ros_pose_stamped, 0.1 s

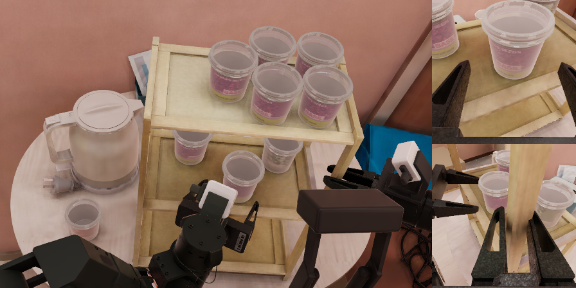R 215 -117 325, 58 80 -13, 81 -59 0, 21. L 234 34 250, 84 -51 -18, -51 -86 0, 86. Camera -250 218 954, 64 -19 -75, -14 -98 13
right_pose: {position: {x: 0.2148, y: -0.1166, z: 0.3249}, orientation: {x: -0.670, y: -0.342, z: -0.588, w: 0.298}}
right_gripper: {position: 0.0211}
left_pose: {position: {x: 0.2336, y: 0.0336, z: 0.2503}, orientation: {x: 0.739, y: -0.206, z: 0.619, w: 0.170}}
left_gripper: {position: 0.0857}

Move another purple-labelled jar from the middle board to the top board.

right_pose: {position: {x: 0.2149, y: -0.1167, z: 0.3250}, orientation: {x: -0.669, y: -0.343, z: -0.589, w: 0.297}}
right_gripper: {position: 0.0122}
left_pose: {position: {x: 0.2525, y: 0.0235, z: 0.2490}, orientation: {x: 0.737, y: -0.203, z: 0.622, w: 0.171}}
left_gripper: {position: 0.0872}
